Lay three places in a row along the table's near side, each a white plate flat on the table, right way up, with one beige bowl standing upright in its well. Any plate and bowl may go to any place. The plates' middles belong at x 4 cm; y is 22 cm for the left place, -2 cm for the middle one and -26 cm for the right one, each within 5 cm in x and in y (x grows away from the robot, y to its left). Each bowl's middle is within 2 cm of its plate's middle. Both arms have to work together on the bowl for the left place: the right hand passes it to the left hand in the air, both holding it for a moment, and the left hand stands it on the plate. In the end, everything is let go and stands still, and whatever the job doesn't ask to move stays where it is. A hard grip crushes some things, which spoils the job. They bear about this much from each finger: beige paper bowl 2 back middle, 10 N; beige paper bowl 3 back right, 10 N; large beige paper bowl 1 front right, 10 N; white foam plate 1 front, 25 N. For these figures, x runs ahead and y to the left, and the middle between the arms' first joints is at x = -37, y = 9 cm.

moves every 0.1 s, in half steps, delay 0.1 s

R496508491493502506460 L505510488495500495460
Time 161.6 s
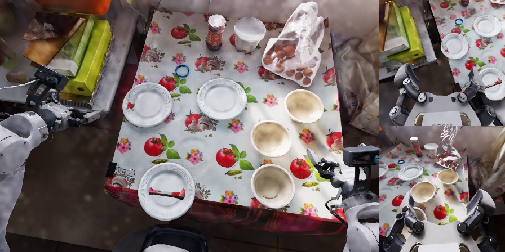C567 R596665305494526596600495508127e583685178 L427658332535559573590500456126e381665226

R491518480488504511460 L511518477489500490460
R482534459477510522460 L522536454479498480460e484490467
R476548444466514531460 L532548435471496472460e480488453
R471552439465514533460 L530560427465498474460
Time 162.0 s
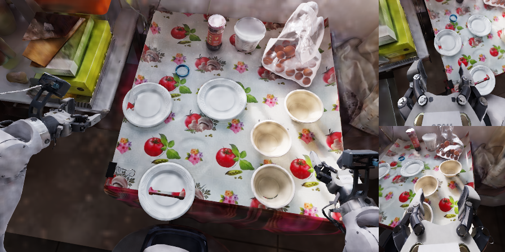C567 R593671299495538592600509502075e581686176 L431663325542562566589485458076e381666222

R472554437465514533460 L533560424466498471460
R472560437465514533471 L534558426466496469471e498498441
R473564441466514531485 L535560424466496469485e489488439
R475568446470512528495e512476454 L529562425465498474495
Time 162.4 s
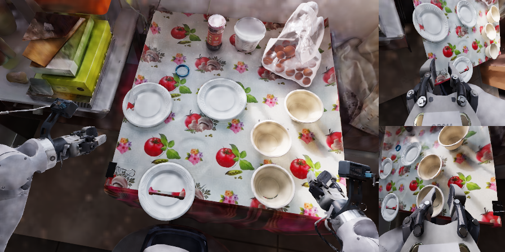C567 R587683286492560580594531486026e578685171 L438674311555566551583456466026e382667212

R476570450472510527500e521468450 L533562422464498472500
R487560462477506516500 L534560426464496470500
R492542475486504510500 L535560424463496468500e504488441
R497520488495502505500e518480479 L535560424464496470500e497480445
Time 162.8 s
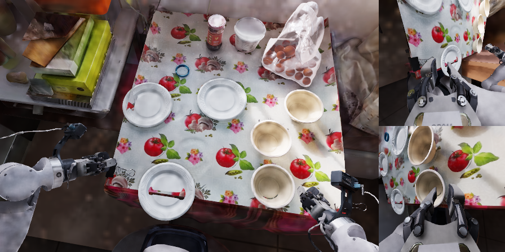C567 R583694278486570570587542474023e580681164 L445685296569563536571432481024e385667200

R499510496e524476482 L530566421462498472500
R503506497 L534560426466498471500
L532556428469498473500
L524540447476498479500e498486474
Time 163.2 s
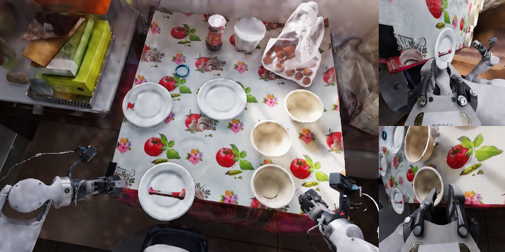C567 R583696277486571569586543473023e582679162 L452697281581554523555417501024e387666191

Re520482491 L514528466483498488500e487482489
Re520482491 L504516483491500496500
R501502496 L502506493
hold
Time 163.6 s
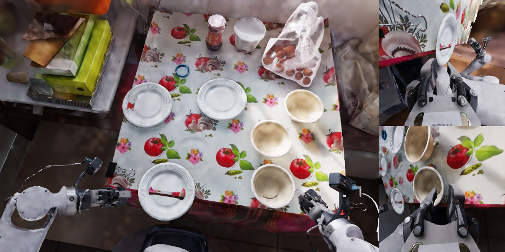C567 R583697277486571569586543473023e584677161 L454702276585549519548413510024e387664187

hold
hold
hold
hold
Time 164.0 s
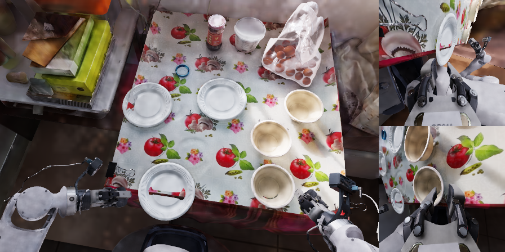C567 R583696277485571569586544473023e584677161 L454702275585549518548413510024e387664187

hold
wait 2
R495514505 L507516502
R490530511 L516530506
R481542509 L522534507
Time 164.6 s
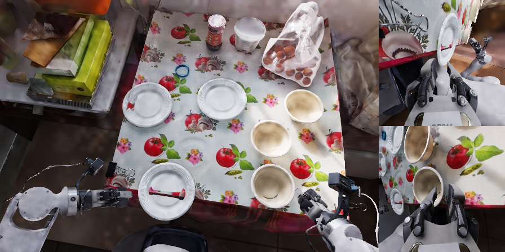C567 R582698278486571569586543473023e584677160 L455704276585549519548413510024e387664188

R479544507 L524532506
R481536505498500500494 L528520506
R484528502498500500494 L532508507
R492514500499500502488 L529502508500502500494
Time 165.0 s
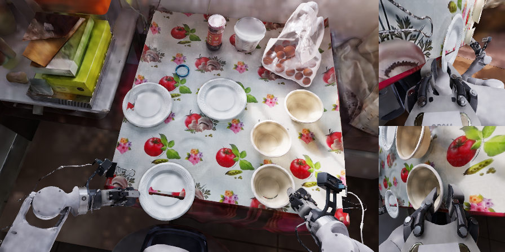C567 R579705279486571569586543473020e583677160 L460709277585549519548413510023e389667190

R498508499499500502490 L524502505500502500494
R500502500500500500492 L513500503500500500488
R498502500 L506500501500500500490
R498488500 L500500502502500500492
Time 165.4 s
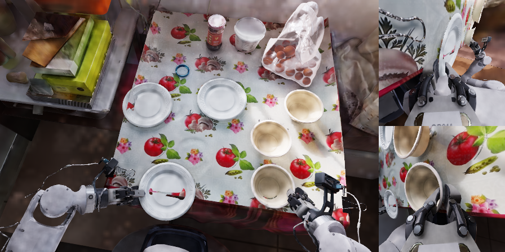C567 R579706279486572568586543473007e583677160 L464710277585549518548413510011e390669191

R498474499 L500498502502500500495
R500448502 L505482503500500500495
R502430501 L509466504
R503440503 L514446505
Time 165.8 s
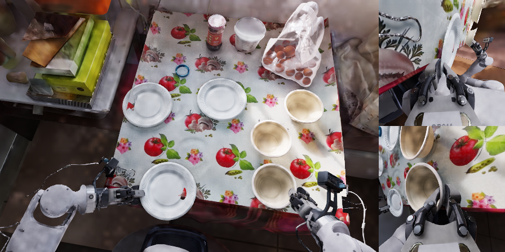C567 R578700279486572568586543472007e584677161 L465707278586548518547413510003e390669192

R503458503 L514436507
R500480502e521486503 L537444518
R501492504e518486500 L558460527
L593480537502502500504
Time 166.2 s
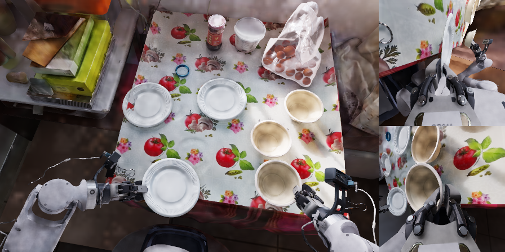C567 R578692279486571569586543473007e588676163 L470697280585549518548413511001e391671196

L617492548
L627498550
L627500550
L622502547
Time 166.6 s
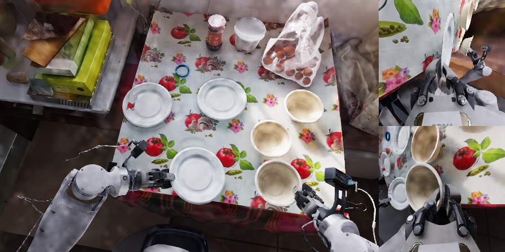C567 R579692279486571569586543473007e589675163 L492697290585550519548413511001e400679211

Re509490496 L616502544
Re511488495 L584500531
L554498520
L523500511
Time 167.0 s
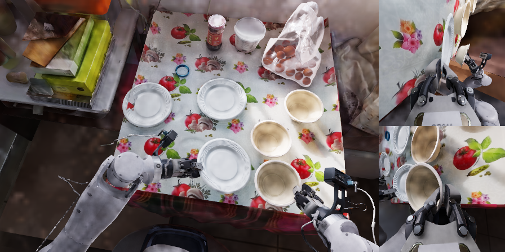C567 R578693279486572568586543473007e590674163 L511698297585549518548413510001e413684223

L507500504
hold
hold
hold
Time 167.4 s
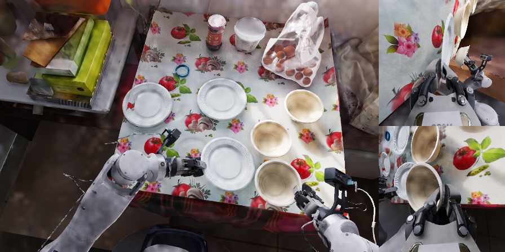C567 R579693279486571569586543473007e590674163 L513698298585549518548413510001e415684225

hold
hold
L499516502
L497532505
L495544503
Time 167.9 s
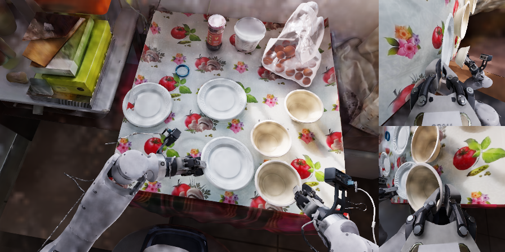C567 R579693279486571569586543473007e590674163 L513699299586549518548413509001e415684225

L496544501
L496536501500498500522
L496530499500498502522
L499518496498500500515
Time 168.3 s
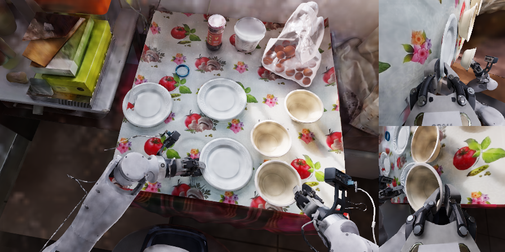C567 R579693279486571569586543473007e590674163 L512707300585549519548413509014e415684223

L501506498
L483496496
L465488492
R485498508 L450478496
